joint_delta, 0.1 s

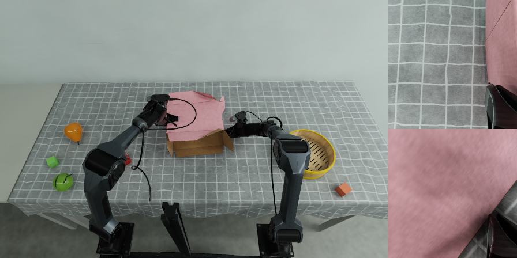R joints -1 130 -79 75 49 -92, 466 -136 14, 34 72 -61, 66 -64 -39, 0. L joints -25 108 -90 15 54 -34, 441 149 127, 41 4 -91, 3 -100 -3, 0. Camera -154 -21 939, 57 3 -82, 2 -100 -2

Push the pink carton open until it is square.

R497497508497521493500 L502498503492495504500
